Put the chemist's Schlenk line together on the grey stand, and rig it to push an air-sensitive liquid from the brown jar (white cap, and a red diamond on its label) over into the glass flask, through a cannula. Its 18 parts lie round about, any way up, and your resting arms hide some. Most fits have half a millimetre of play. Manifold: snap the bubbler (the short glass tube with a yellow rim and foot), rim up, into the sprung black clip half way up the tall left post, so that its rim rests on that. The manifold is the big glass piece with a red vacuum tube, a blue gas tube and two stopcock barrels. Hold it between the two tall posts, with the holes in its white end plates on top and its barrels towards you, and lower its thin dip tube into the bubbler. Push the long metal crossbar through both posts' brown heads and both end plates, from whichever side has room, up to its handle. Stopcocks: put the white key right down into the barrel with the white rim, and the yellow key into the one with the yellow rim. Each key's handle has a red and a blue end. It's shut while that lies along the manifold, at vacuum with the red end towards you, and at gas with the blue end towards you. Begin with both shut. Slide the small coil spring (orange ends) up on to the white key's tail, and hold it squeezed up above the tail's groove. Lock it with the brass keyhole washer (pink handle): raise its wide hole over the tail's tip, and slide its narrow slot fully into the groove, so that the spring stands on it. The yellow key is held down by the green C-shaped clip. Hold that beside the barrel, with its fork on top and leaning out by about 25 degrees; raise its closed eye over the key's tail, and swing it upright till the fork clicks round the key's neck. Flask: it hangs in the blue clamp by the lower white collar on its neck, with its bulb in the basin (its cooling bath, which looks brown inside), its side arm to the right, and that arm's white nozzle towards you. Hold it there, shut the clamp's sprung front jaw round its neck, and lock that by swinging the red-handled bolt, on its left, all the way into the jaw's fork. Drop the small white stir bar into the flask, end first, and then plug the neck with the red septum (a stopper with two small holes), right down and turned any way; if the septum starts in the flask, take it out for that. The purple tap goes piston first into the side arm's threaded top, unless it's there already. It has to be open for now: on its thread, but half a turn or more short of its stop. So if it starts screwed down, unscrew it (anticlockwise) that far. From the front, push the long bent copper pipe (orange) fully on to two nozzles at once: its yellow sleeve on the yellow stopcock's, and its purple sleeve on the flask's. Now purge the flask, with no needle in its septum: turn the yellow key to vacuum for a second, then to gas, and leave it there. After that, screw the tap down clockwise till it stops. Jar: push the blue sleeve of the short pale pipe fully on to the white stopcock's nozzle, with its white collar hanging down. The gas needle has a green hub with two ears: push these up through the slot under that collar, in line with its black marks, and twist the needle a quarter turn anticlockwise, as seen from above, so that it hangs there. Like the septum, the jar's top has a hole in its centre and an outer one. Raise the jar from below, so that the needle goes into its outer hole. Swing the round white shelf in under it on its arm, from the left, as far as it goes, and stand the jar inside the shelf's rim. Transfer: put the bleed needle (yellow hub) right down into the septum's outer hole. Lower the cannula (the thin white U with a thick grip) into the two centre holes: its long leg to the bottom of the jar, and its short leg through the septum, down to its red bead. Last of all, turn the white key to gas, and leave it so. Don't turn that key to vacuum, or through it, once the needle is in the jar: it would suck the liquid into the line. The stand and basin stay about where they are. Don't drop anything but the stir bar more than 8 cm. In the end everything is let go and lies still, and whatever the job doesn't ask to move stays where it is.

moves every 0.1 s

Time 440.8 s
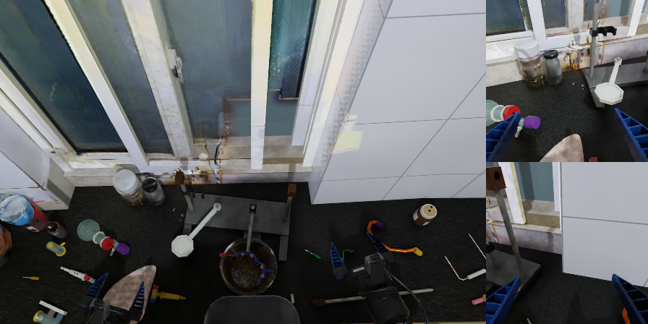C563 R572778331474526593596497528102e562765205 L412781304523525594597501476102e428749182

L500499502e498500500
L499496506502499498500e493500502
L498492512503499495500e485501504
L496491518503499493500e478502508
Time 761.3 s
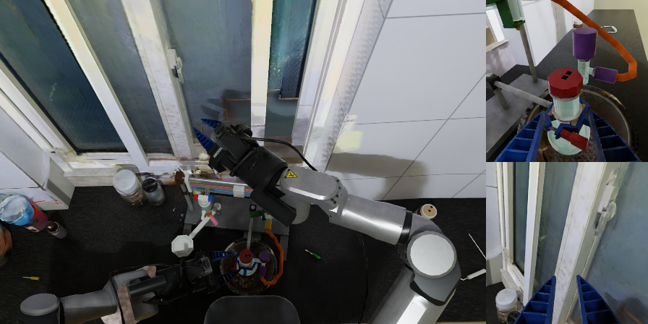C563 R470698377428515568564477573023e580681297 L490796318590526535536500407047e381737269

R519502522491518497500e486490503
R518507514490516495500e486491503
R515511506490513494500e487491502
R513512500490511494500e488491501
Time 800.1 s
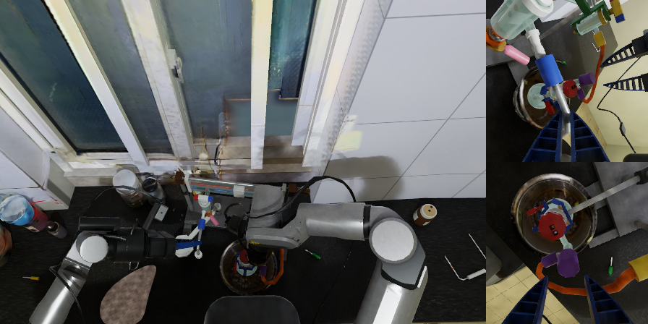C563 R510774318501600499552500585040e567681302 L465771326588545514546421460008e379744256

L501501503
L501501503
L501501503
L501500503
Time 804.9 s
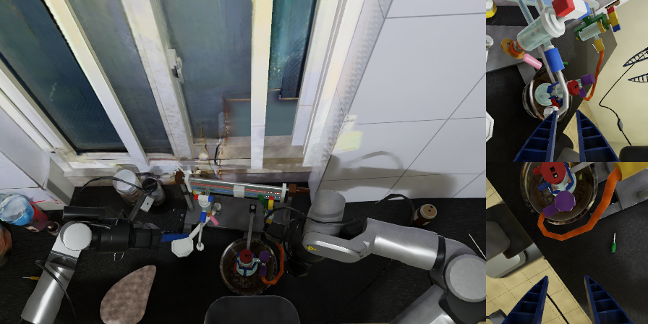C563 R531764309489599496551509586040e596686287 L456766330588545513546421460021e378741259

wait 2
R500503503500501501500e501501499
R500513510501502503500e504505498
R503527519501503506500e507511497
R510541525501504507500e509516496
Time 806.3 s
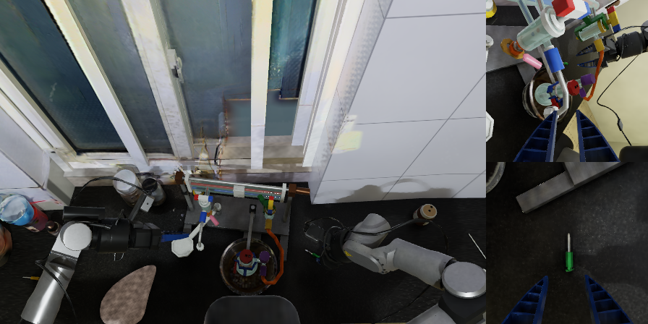C563 R557812328477597513553501585040e606702279 L456766330588545513546421460021e378741259

R511510497e502502497
R503502500
hold
hold
hold
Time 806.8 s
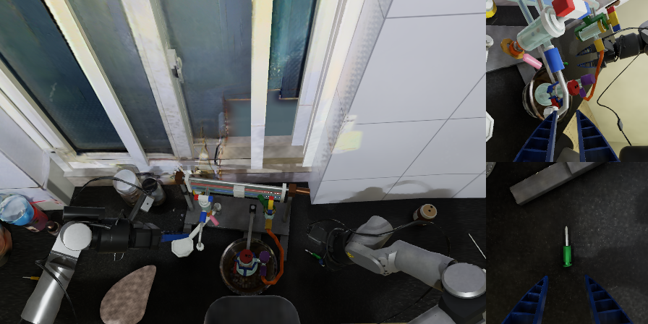C563 R559815327478597513553501585040e606703279 L456766330588545513546421460021e378741259

R501500500501500500482
R501500500501500500482
R500500499500500500490
hold
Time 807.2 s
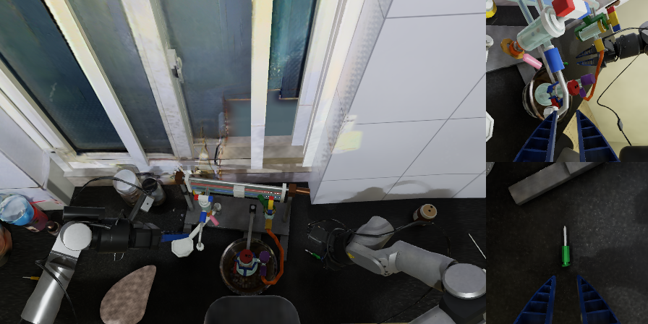C563 R560815327478597514553500585023e606703280 L456766330588545513546421460021e378741259

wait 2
R497504501499500499500e497503505
R492512504496500496500e488509519
R487520508493500491500e476516534
R482523513493500488500e466520542
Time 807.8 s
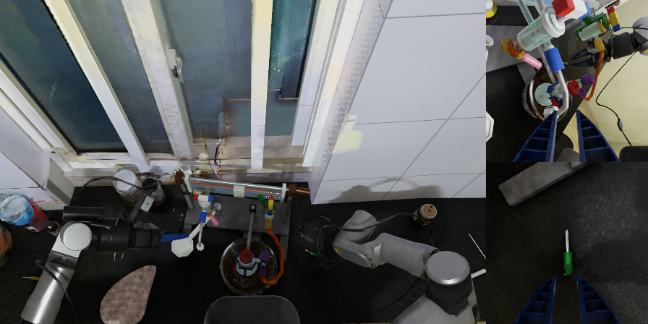C563 R557821328488599507554501584023e599707287 L456766330588545513546421460021e378741259

R479520516495499487500e460519541
R482515515497499488500e462515534
R487508511499499492500e473509521
R495503506500499496500e488503509
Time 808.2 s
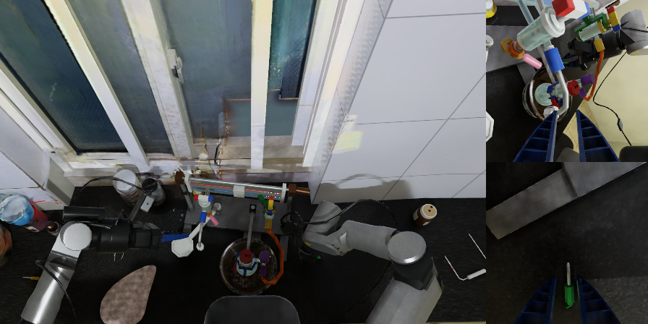C563 R550826332501600503553497585023e587713299 L456766330588545513546421460021e378741259

R499500503
R501499502
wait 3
R500503501
R500506501
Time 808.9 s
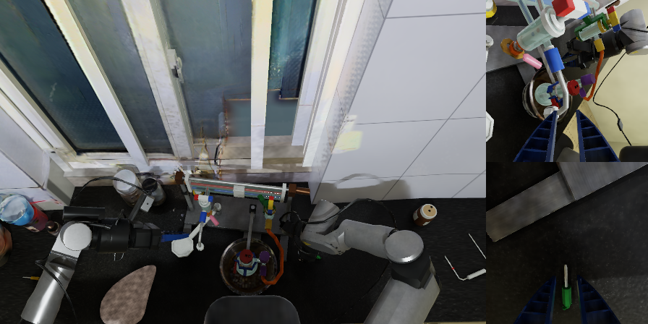C563 R550827333502600503553496585023e586713299 L456766330588545513546421460021e378741259

R499508500
R500508499
R500505499e503509497
R500502499e503507497
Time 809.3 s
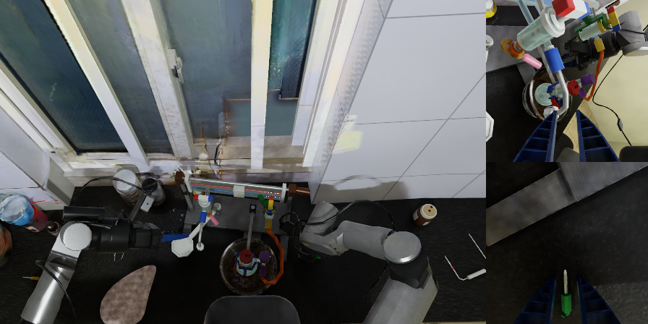C563 R550829333503600504553495585023e585715299 L456766330588545513546421460021e378741259

R499501499500501501477
R500501499500500500477
R500501499500500500491
hold
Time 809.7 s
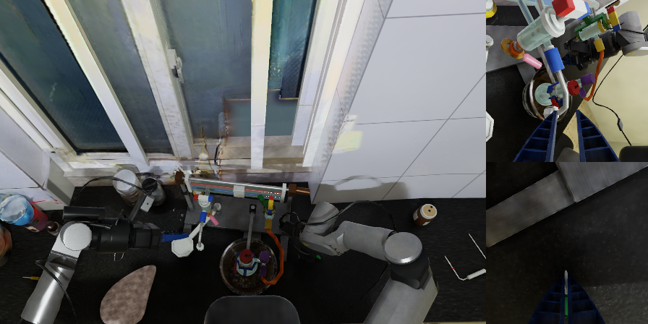C563 R550829333503600504553496585002e586715299 L456766330588545513546421460021e378741259

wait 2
R500486499
R500472499
R499466504
R498470504
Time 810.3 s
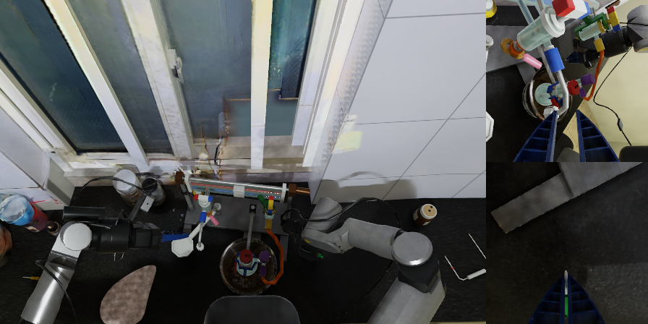C563 R550821332503600503553496585002e588711298 L456766330588545513546421460021e378741259

R499483503
R499494502
hold
hold
